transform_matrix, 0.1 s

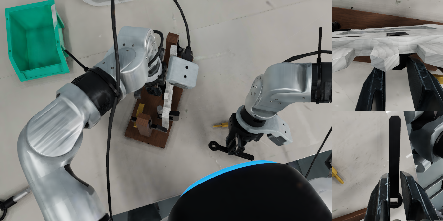R 138 -114 61, -33 33 -88, -83 35 44, 12. L 305 1 104, -7 -14 -99, -88 47 0, 20. Camera 91 48 675, 27 -8 -96, -30 -95 0
right matrix: -0.455 -0.826 -0.334 0.138 -0.878 0.352 0.325 -0.114 -0.151 0.441 -0.885 0.061; gripper: 0.012
left matrix: -0.462 -0.884 -0.073 0.305 -0.873 0.468 -0.140 0.001 0.158 -0.001 -0.987 0.104; gripper: 0.020

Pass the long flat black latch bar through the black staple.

right matrix: -0.668 -0.665 -0.333 0.158 -0.702 0.416 0.578 -0.105 -0.246 0.620 -0.745 0.071; gripper: 0.000
left matrix: -0.463 -0.883 -0.074 0.305 -0.872 0.469 -0.140 0.001 0.158 -0.001 -0.987 0.104; gripper: 0.000
